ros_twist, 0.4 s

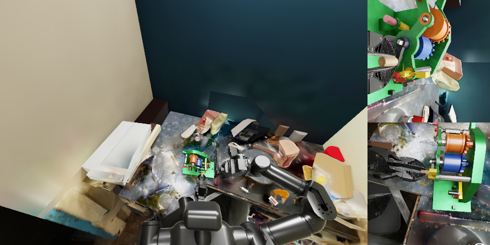R 343 -155 268, 16 30 -94, -9 -94 -32, 30. L 410 -65 113, 95 -16 -26, -17 -99 0, 16. Camera -75 76 1192, 70 -1 -71, -2 -100 0

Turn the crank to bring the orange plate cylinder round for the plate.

right_twist: {linear: {x: 0.000, y: 0.000, z: 0.000}, angular: {x: 0.00, y: 0.00, z: 0.00}}
right_gripper: {position: 0.031}
left_twist: {linear: {x: 0.000, y: -0.002, z: 0.014}, angular: {x: 0.00, y: 0.00, z: 0.00}}
left_gripper: {position: 0.000}
